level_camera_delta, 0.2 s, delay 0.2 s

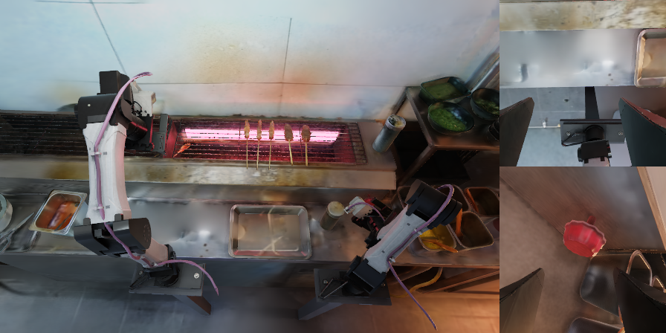R 481 944 436, 5 47 88, 55 -75 36, 69. L -282 600 461, 3 88 47, 100 -1 -5, 87. Camera 1063, 0 83 56, 100 0 0

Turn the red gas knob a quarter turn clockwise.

R503509519501500501499
